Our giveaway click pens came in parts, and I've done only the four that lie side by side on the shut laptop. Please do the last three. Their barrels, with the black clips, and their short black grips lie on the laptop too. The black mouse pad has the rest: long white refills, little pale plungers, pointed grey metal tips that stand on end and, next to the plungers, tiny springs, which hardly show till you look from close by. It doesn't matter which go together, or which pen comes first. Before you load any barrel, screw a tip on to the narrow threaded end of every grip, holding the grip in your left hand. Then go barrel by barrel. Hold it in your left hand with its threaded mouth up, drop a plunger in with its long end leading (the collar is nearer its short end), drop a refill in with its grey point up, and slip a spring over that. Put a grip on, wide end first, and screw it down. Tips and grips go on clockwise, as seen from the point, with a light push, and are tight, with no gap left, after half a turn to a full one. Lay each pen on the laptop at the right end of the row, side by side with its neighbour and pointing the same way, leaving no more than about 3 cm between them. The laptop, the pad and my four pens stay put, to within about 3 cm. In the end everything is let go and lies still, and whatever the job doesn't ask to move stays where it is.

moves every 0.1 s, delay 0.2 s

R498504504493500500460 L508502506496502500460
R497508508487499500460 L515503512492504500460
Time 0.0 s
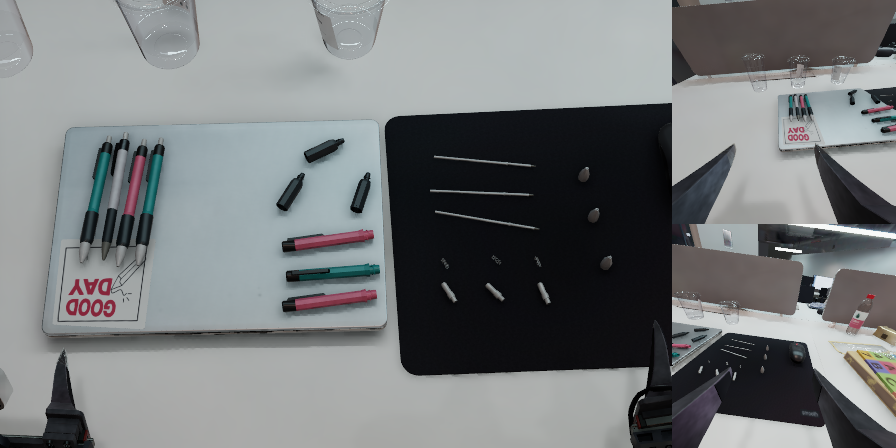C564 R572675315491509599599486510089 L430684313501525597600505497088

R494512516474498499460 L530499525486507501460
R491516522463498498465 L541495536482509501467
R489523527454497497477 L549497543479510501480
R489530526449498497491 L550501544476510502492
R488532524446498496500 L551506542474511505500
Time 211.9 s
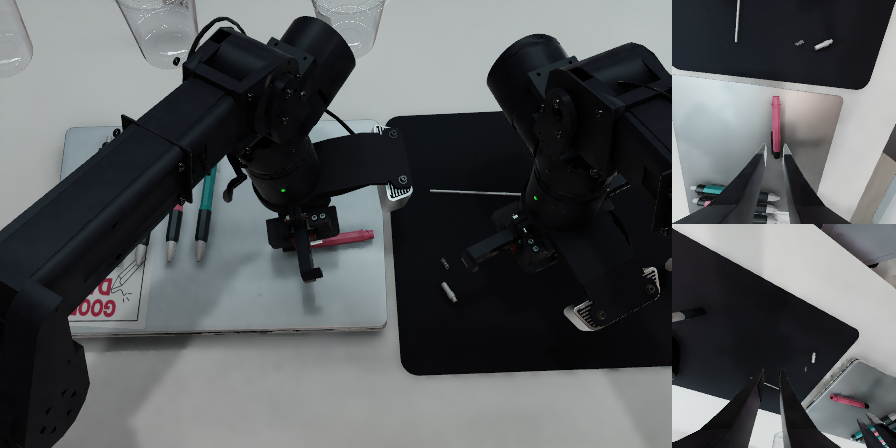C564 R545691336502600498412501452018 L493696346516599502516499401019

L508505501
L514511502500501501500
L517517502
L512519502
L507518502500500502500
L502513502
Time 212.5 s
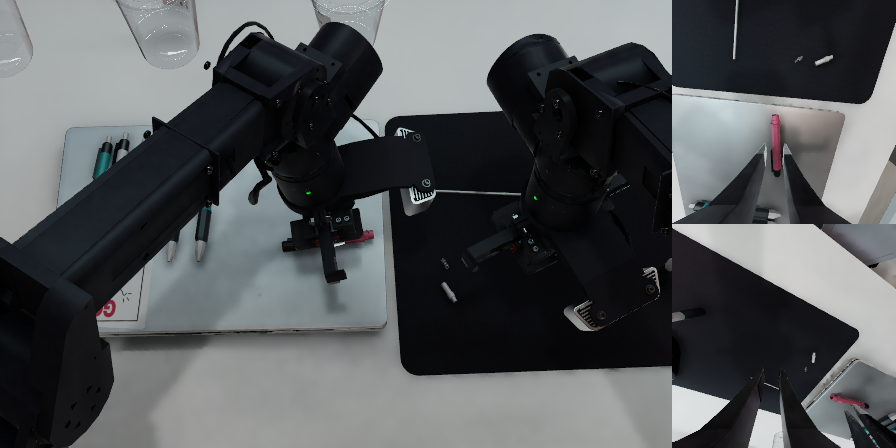C564 R545691336502600498412501452018 L500700346517599501514499401019

L499510502
L498507501
L497506501
L496506500
L496505500
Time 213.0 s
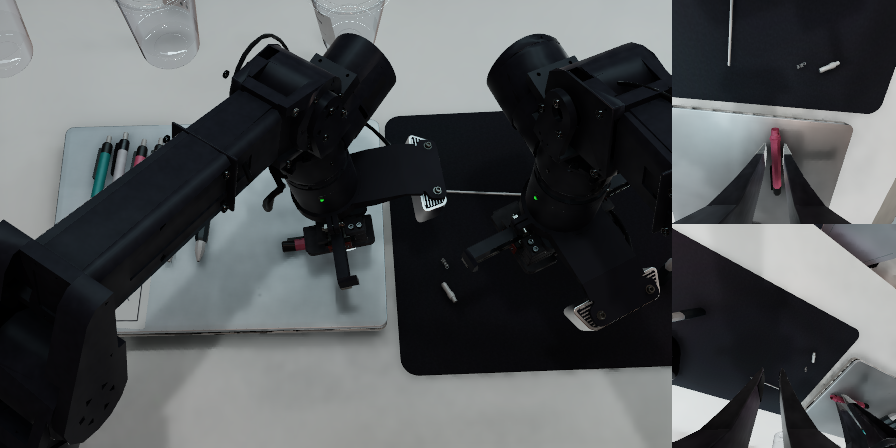C564 R545691336502600498412501452018 L501702347517598502514500401019

L497505500500500502481
L497504501500500502482
L497504500500500502492
L498503500500500502492
L498503500500500502492
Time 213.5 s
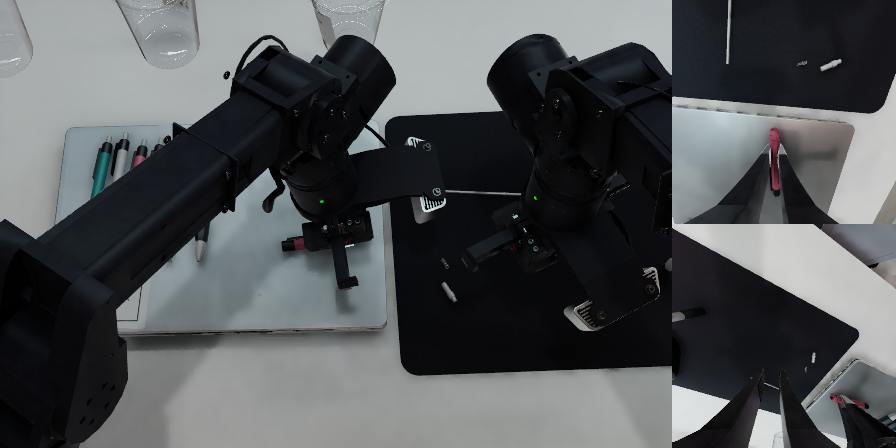C564 R545691336502600498412501452018 L501703347516599502514500401009

L498503500
L498503500
L498502500
L498502500
L498502500
L498502500
L498502500
L498502500
R499500500500493500500 L498496500
R498500500500485501500 L498489500
R496500500500468501500 L497478498502496496492
R494500500500455501500 L499467496504493490492
R492500499500445501500 L500463495510486476492
R492500499500440501500 L500466493514481464492
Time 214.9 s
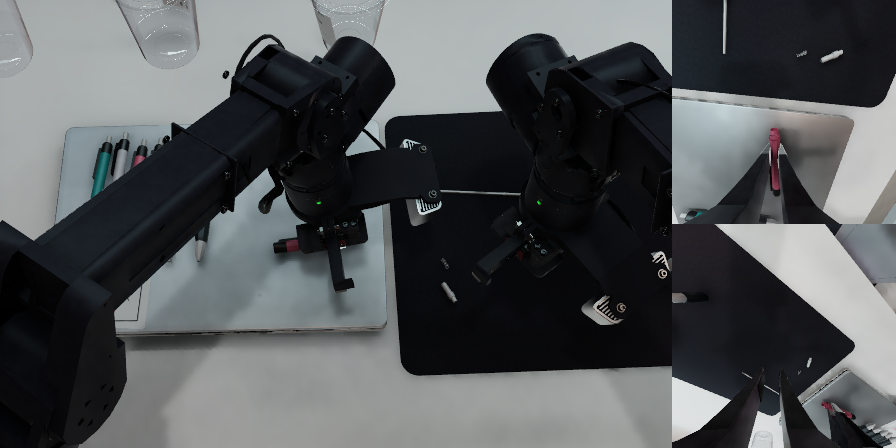C564 R544691337502600499433500426018 L498700345515599504518501402009

R492500499500438501500 L500469495518479454492
R492500500500438501500 L502468497521479449492
R491500499499438500500 L502465496522484445492
R491500499499437500500 L501461494523489444492
R492500499500437501500 L499457492524496446492
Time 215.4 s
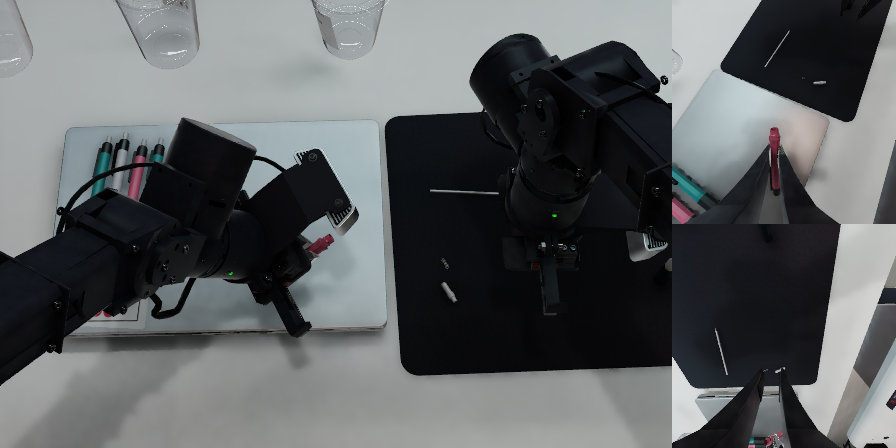C564 R540691337501600499511499401018 L492694339556576534549503413009

R493500500500438501500 L495456489524501449492
R492500501500438501500 L497459489521505460492
R492500500500437501500 L498461490519506471492
R493501500500437501500 L500470493513505484492
R493501500500438501500 L501480495508504492492
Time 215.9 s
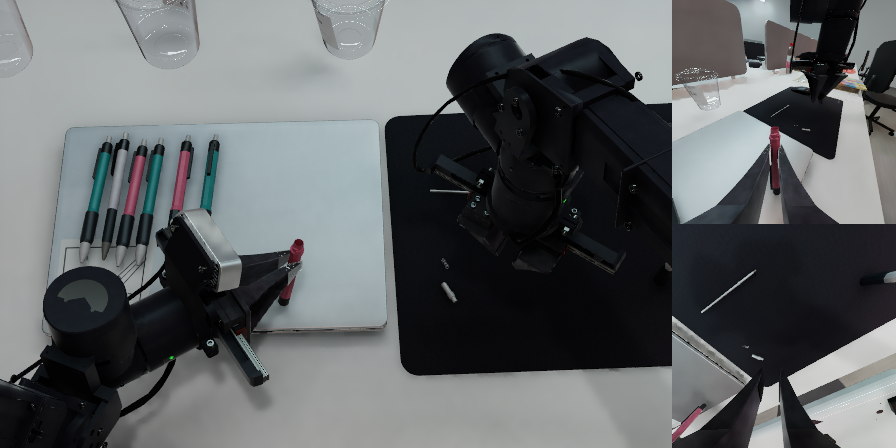C564 R535692336501600498592499461018 L490684335584508554554490417009

R493503500500438500500 L502487496505503497492
R493504501500437500500 L502491496504503498492
R494504501500437501500 L502491497503503499492
R494504502501438501500 L502491497503503499492
R493504502501438502500 L501493498502502499492
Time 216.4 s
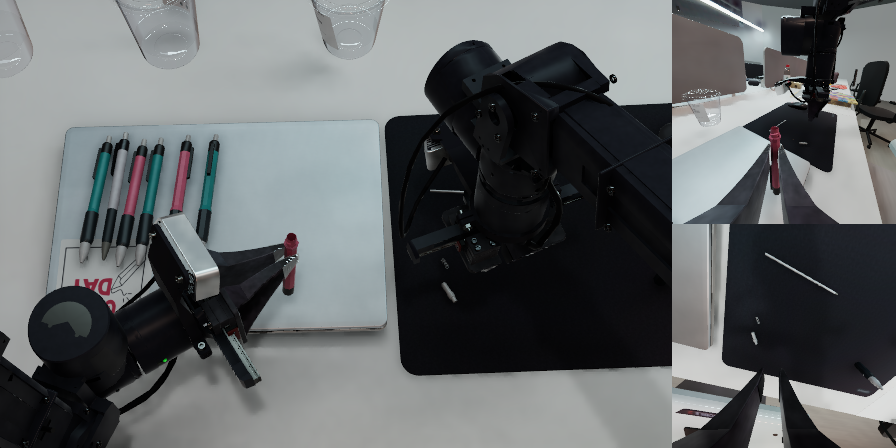C564 R533693333502600497584500554018 L490681334585500552552491415009

R493505501500437501500 L501496499
R493506501500437501500 L501496499
R493506500500438501500 L500497500
R493505501500438501500
R494506501500437501500
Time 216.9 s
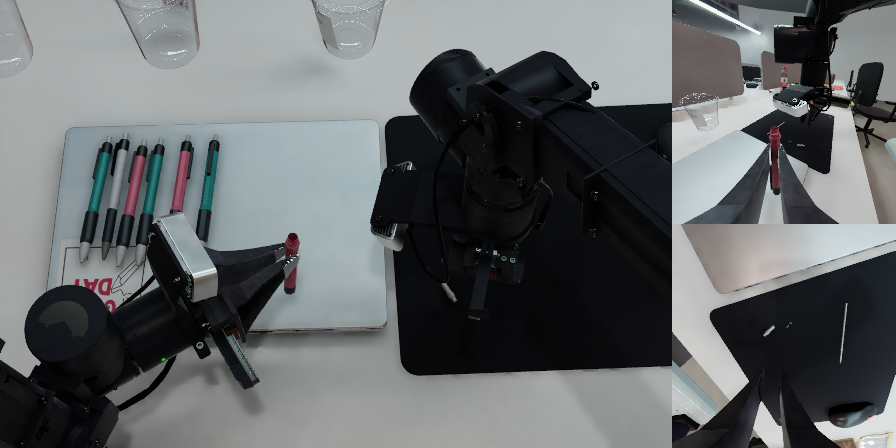C564 R532695333502600498504502600018 L490680333586499551551492414009

R494506500500437501500
R493506500500437501500
R493505500500438501500
R493506500500438501500
R493506500500437501500
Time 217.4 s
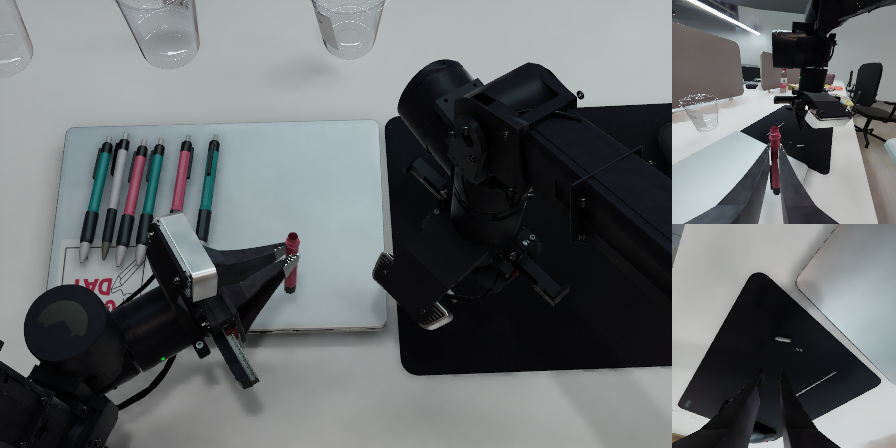C564 R531697334502600499420502560018 L490680333586499551551492414009

R493506499500437501500
R492507499500441501500
R490508499499445501500
R490508499499460501500
R491507499500473501500
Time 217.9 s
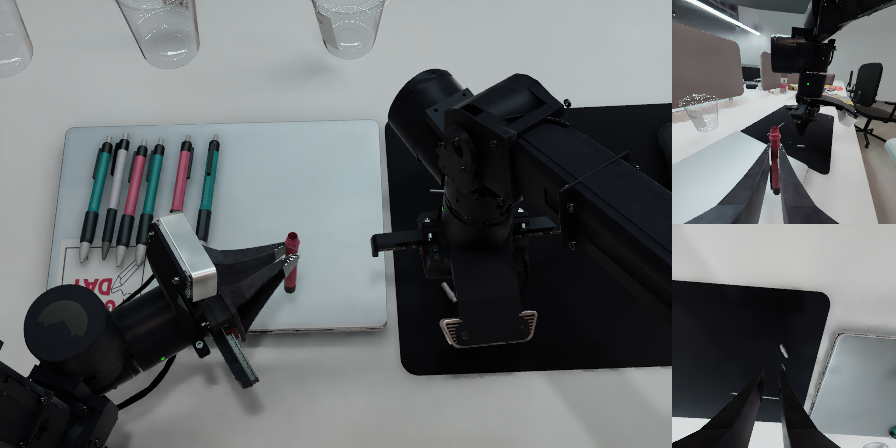C564 R529700336502600499404502472018 L490679333586499551551492414009

R494503500500487501500
R496502500500494501500
R498501499
R498500499
R498500499
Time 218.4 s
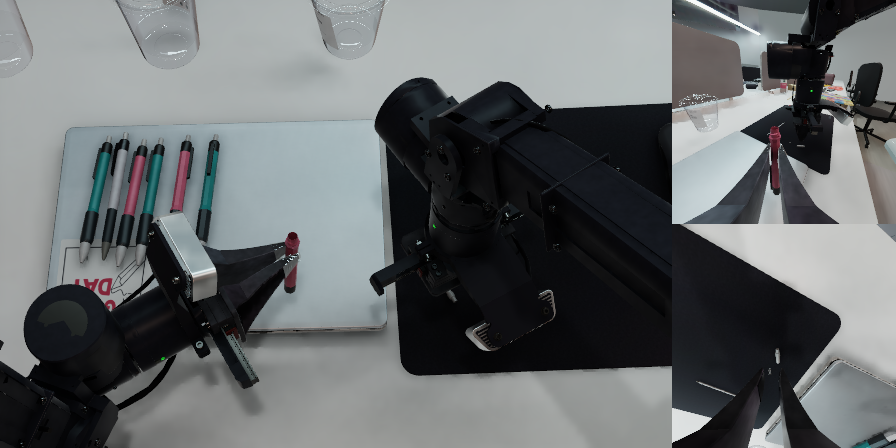C564 R527702336502600499413502451018 L490679333586499551551492414009

R498500499
R498500499
hold
hold
hold
hold
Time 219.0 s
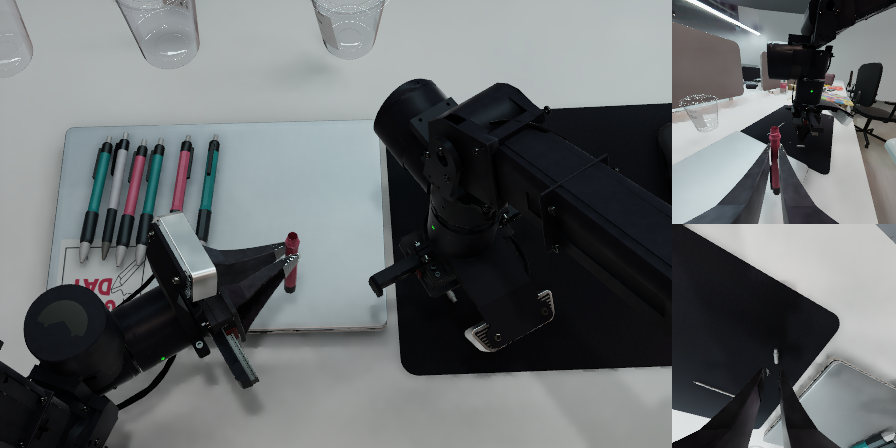C564 R526702336501600499413501450018 L490679334586499551551492414009

R500502499
R501506497
R501510495
R500513496
R499513498500500501500
R499511500
R500508501
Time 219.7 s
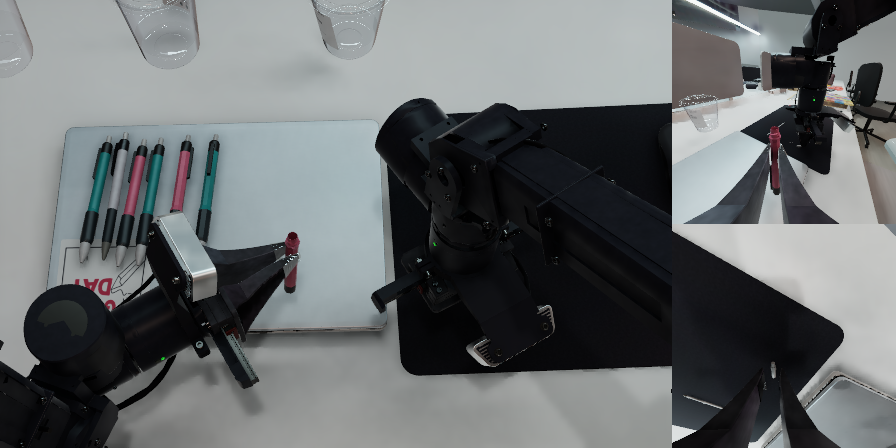C564 R527707334501600499414500450018 L490679334586499551551492414009

R501507501
R501504500
R501503500
R501503500
R501503500
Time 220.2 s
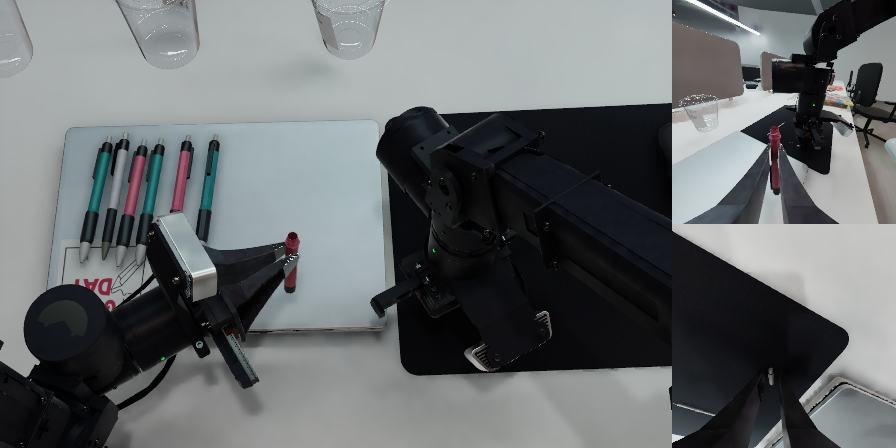C564 R527709334501600499414500450018 L490679334586499551551492414009

R501503500
R501502500
R501502500
R500502500
R500502500500500500483
R500502500500500500483
R500502499499500500494
R500502499499500499495
R500502499499500499495
R500502499499500499495
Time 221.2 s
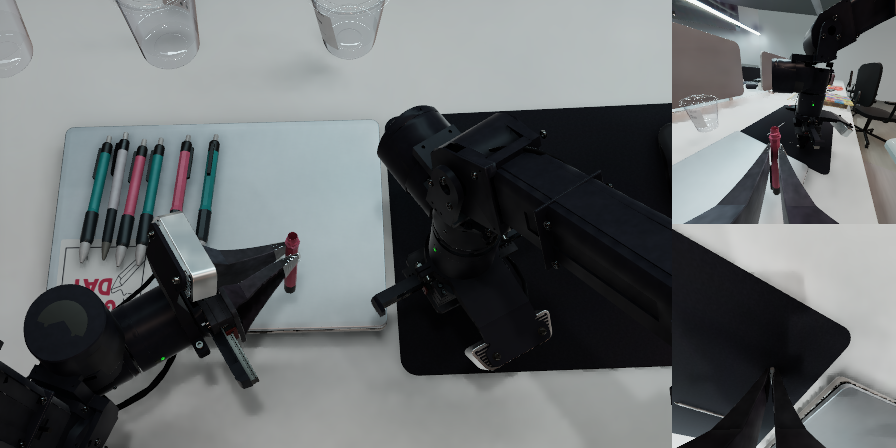C564 R527709334501600499413500450006 L490679334586499551551492414009

R500502499
R500502499
R500502499
R500502499
R500502499
R500502499
R500502499
hold
R500495499
R500488499
R499475499502507503495
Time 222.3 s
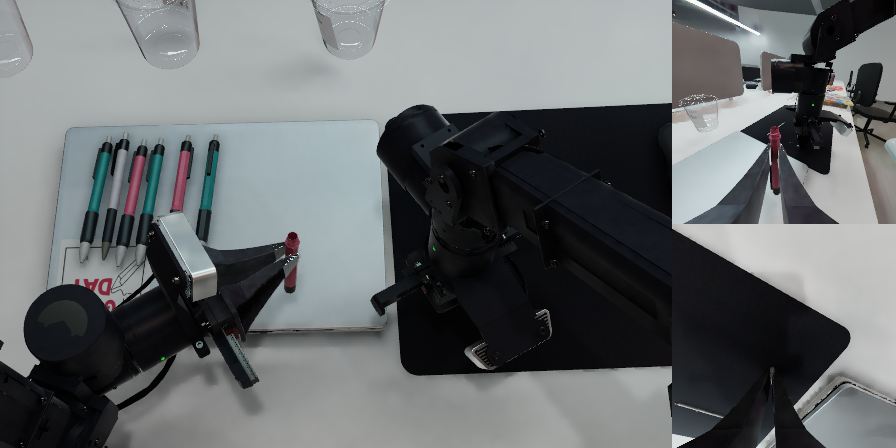C564 R527709334501600499413500450006 L490679334586499551551492414009

R498464499504515507495
R495461500507531516495
R495467501508544522495
R491470503506551529496
R489469506505554533496
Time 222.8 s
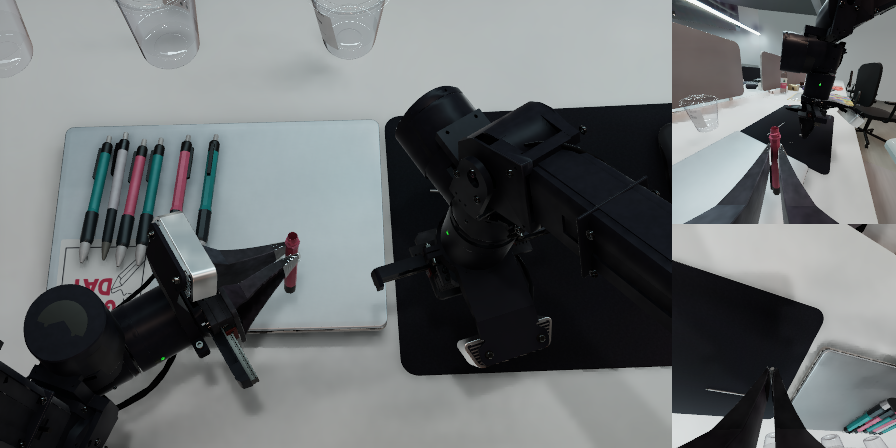C564 R527697333487599507403488480006 L490679334586499551551492414009

R487467506501553538496 L504504499
R487466507498551542496 L508508499501500500492
R487465507493547546496 L513511501
R487463507490544549496 L516510501
R486461506485538552496 L515503501
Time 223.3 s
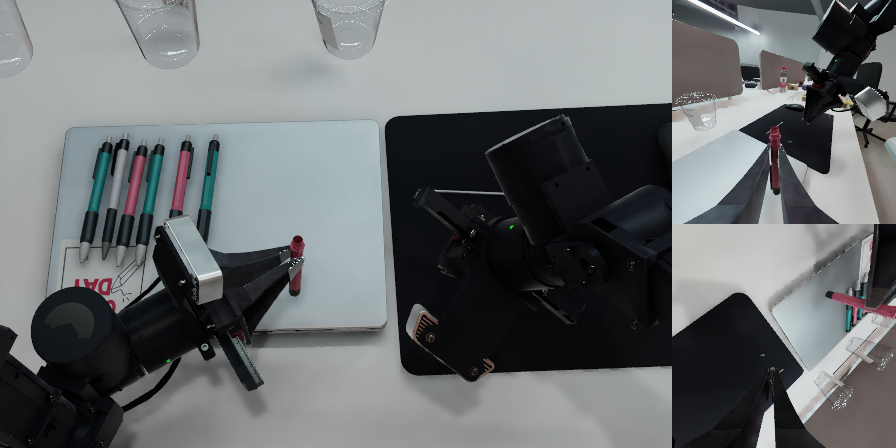C564 R523687332451581533438441552006 L492682333586499550550492414009

R486459506483534554496 L512498501
R485460506479527556496 L507497502
R485460505477522558496 L504498502
R479466503475514558495 L502499501
R474471502474509558495
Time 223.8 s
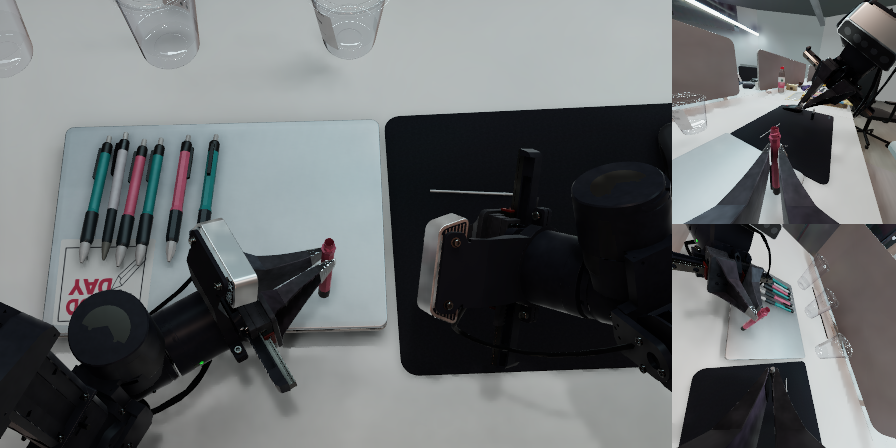C564 R516675333423542548525451583006 L498682334586498551550492414009

R464480501477503550495
R459484500482500541496
R465486500491500526496
R475489501497501514496
R487489503501501507495
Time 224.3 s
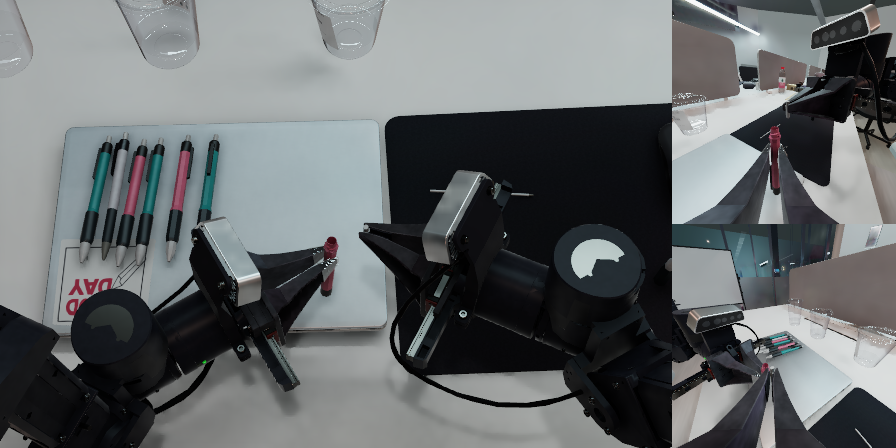C564 R500672332411504546546509588006 L498682334586498551551492414009

R495490503502501504495
R499489503502501503495
R499490502502501503495
R499490502502501503495
R499490502502501502495
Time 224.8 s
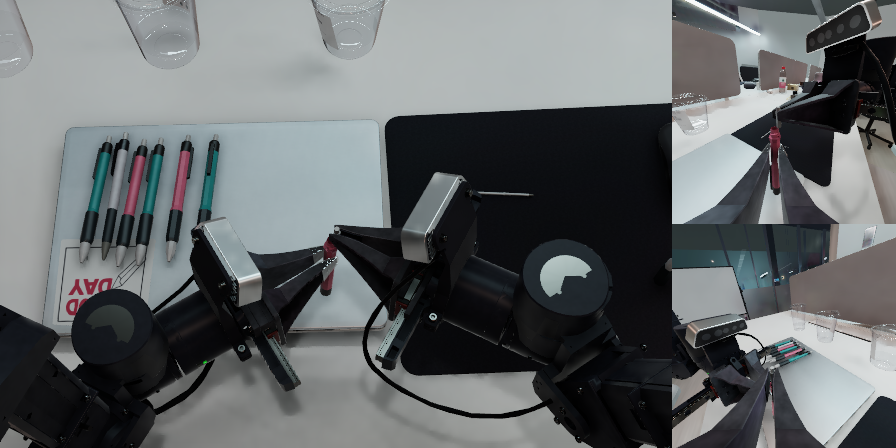C564 R497672332411501546546512588006 L498682334586498551551492414009

R499493502
R500496501
R500498500
hold
hold
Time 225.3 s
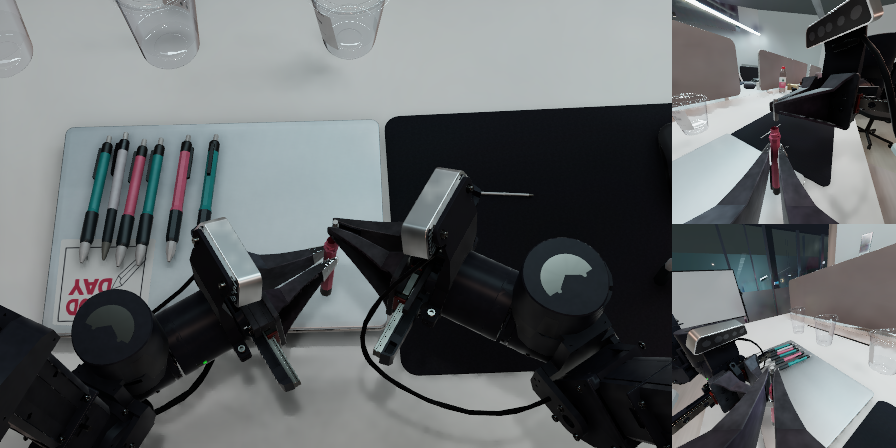C564 R497670332412499547546511588006 L498682334586498551551492414009

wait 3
R500502500
R499504500
R498508500
R498512500
R499510499
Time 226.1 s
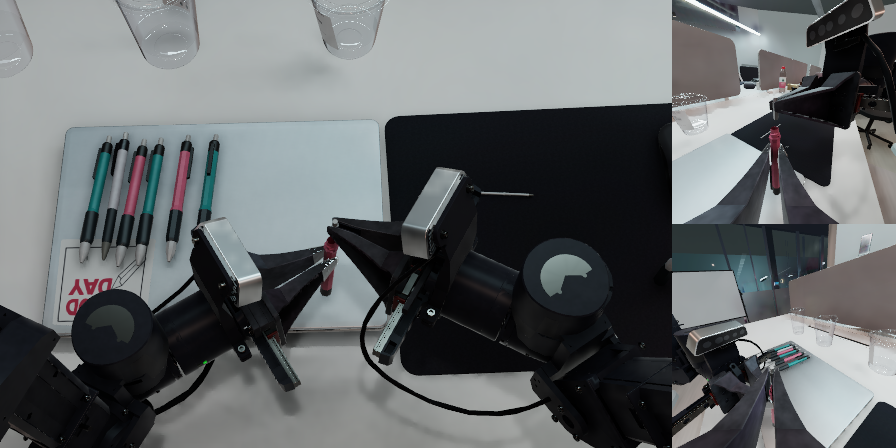C564 R496671332412499547546511588006 L498682334586498551551492414009

R500507499
R500504499
R500503500
R500502500500500500514
R500502500500500500509
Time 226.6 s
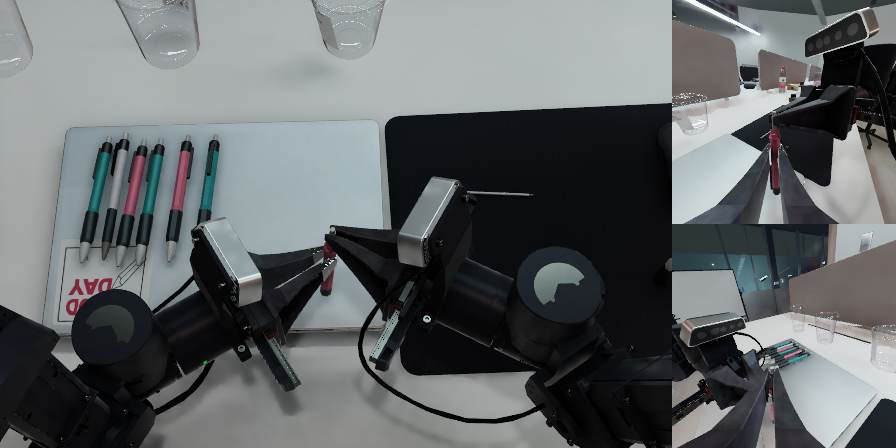C564 R496673332412499547546511588006 L498682334586498551551492414009

R501502500500500500506
hold
hold
hold
hold
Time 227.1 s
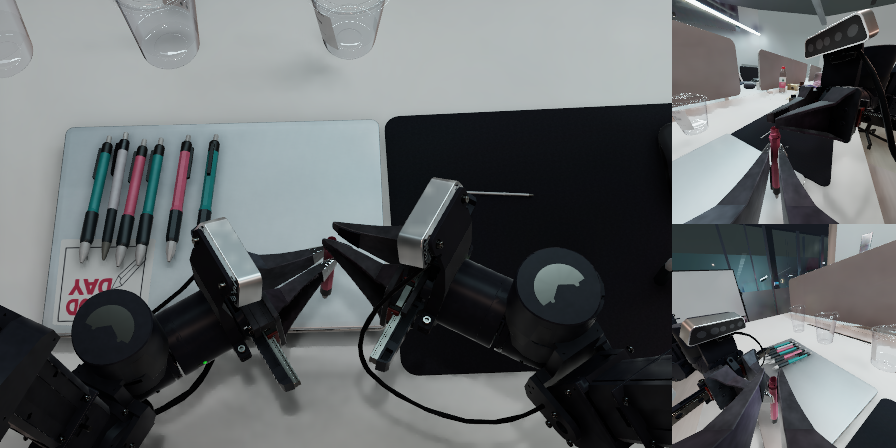C564 R496673332412499547546511588015 L498682334586498551551492414009

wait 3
R505499497
R510499494
R517499494492502501500
R521499496484504502500
R520507505467509503508
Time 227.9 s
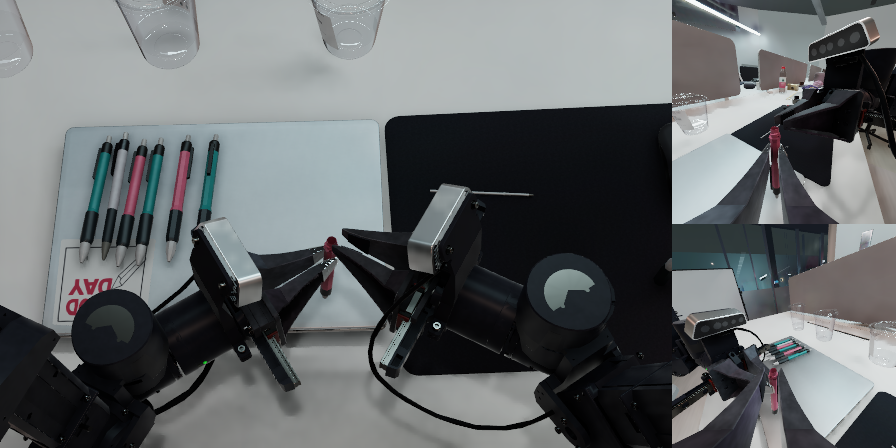C564 R500674331412500548547514587015 L498682334586498551551492414009

R516515512453513503508
R515521518444519503500
R516524519441523503500
R517526519441527503500
R517525517442531502500
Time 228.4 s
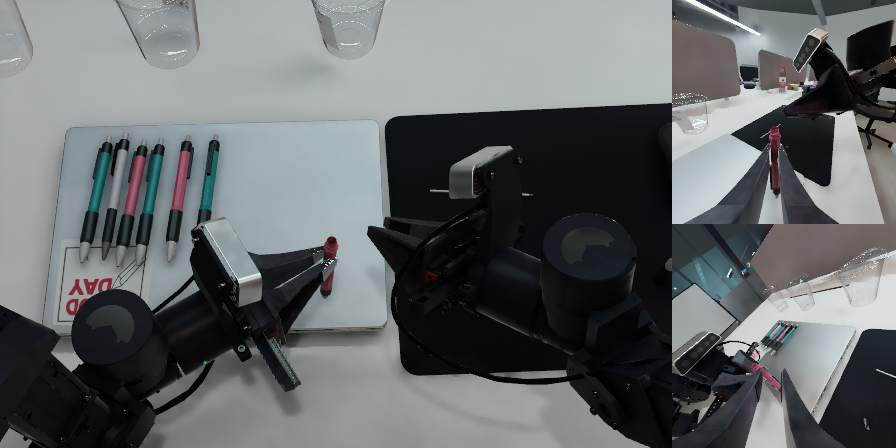C564 R507676338423532556561564547022 L498682334586498551551492414009

R518525516445535500500
R519526514446537498500
R521525514450541495500
R521524513452543492500
R522523512456546489500
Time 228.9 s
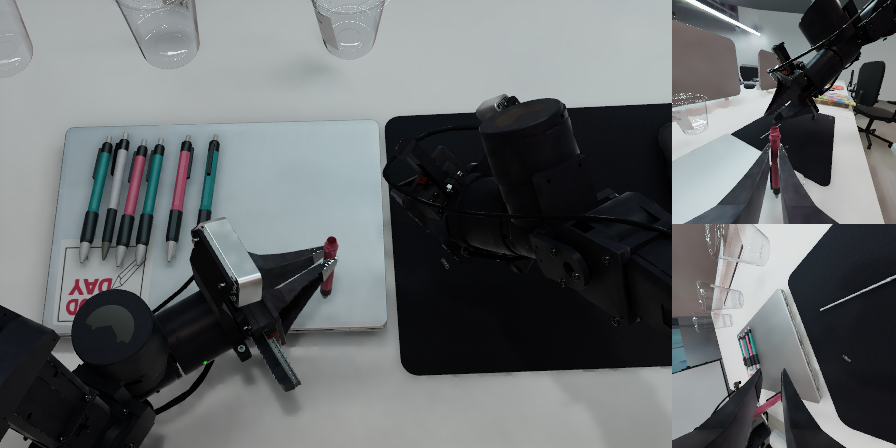C564 R513685350452576544559565452022 L498682334586498551551492414009

R524523510458548486500
R525522510464546483500
R527522510468542481500
R524517507477530485500
R522513501485519489500
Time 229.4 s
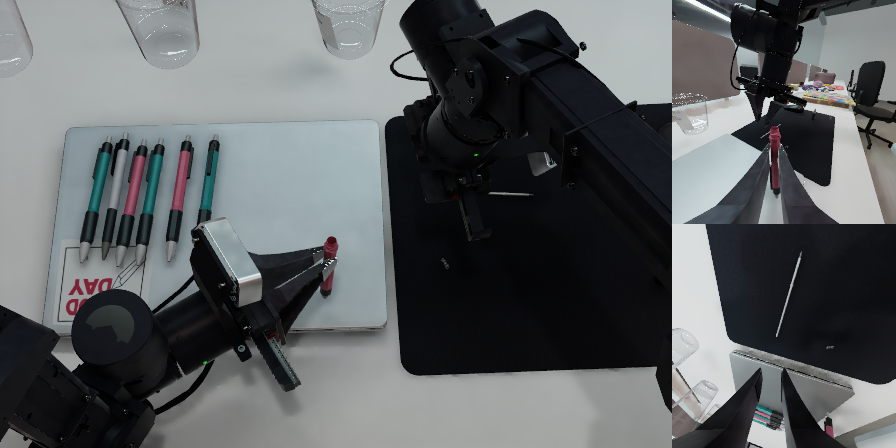C564 R521696363490599512511513402022 L498682334586498551551492414009

R514504497492509493500
R508499494496503496500
R504498492497500497500
R503498494
R503497495
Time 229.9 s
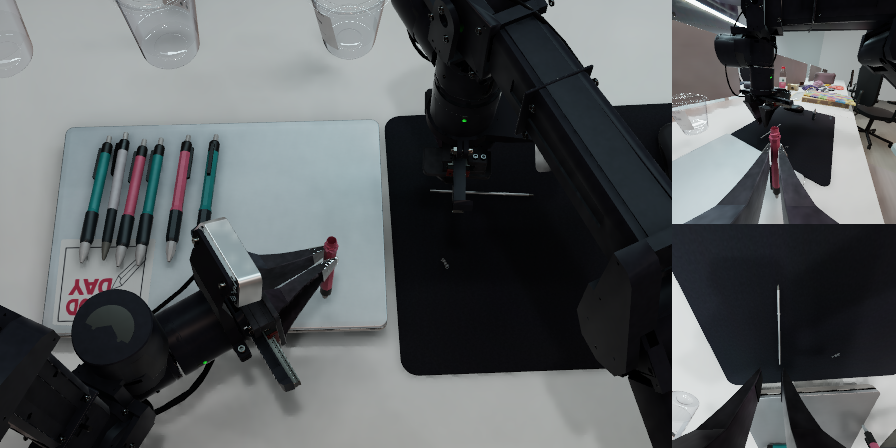C564 R526701365500600500495500400022 L498682334586498551551492414009

R504498495
R503499496
R502499498
hold
hold
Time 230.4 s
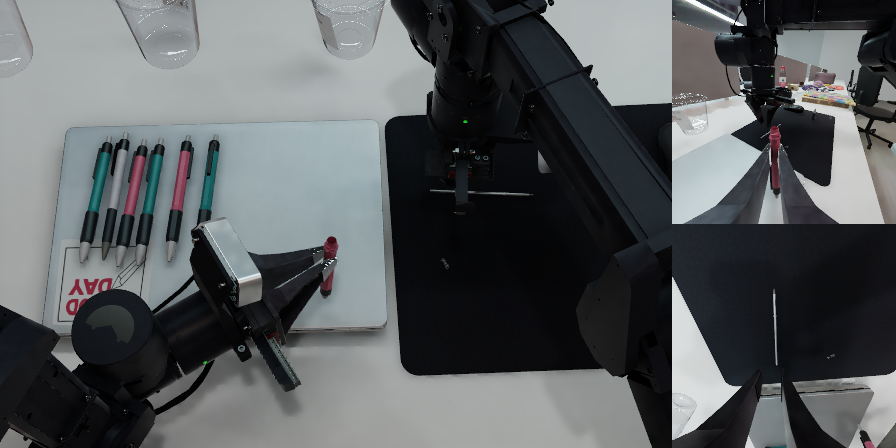C564 R527700364502600499495499400022 L498682334586498551551492414009

hold
hold
R503504500
R507508499
R511513500
R513514503503500502500
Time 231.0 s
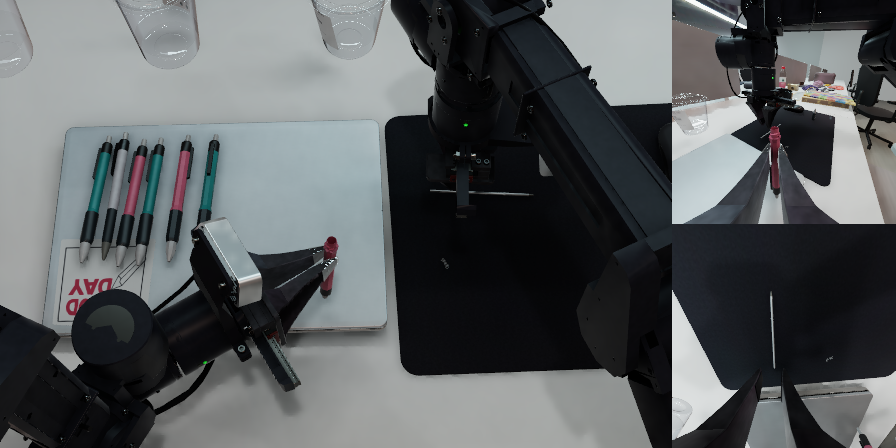C564 R528703362503600497496497400022 L498682334586498551551492414009

R510514505503500502500
R505513506503500502500
R500507504
R499504503
R499504503
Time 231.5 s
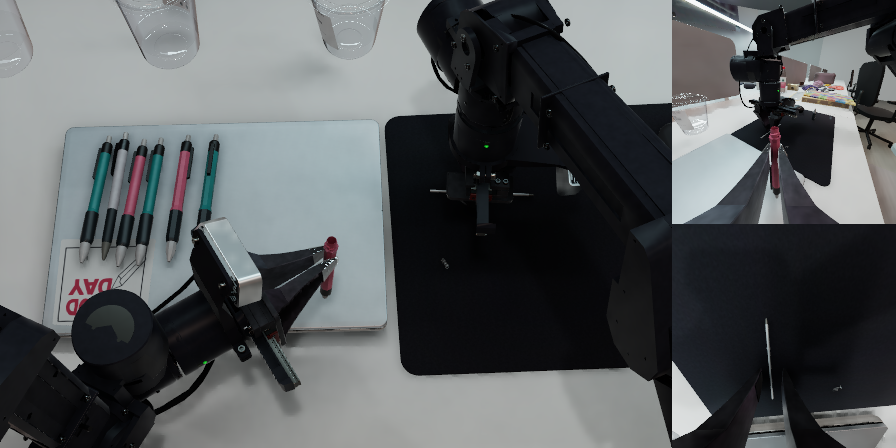C564 R532709362502600498495499400022 L498682334586498551551492414009

R498503503
R499503503
R499503503
R498504503
R498504503
R499503503
R499503503
R498503503501499501494
R499503503501499501494
R499503502500499501489
R499503500500500501491
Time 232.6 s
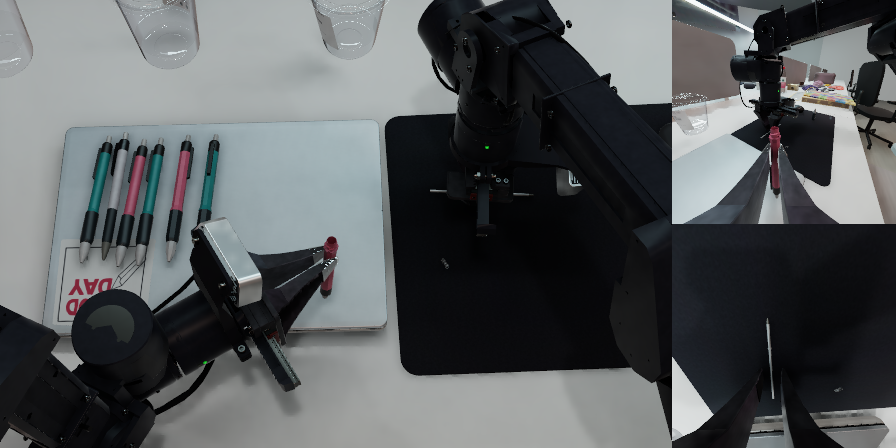C564 R532709363502600499495500400018 L498682334586498551551492414009

R499503499499500500493
R499503499499500500495
R500503499
R500502499
R500502499
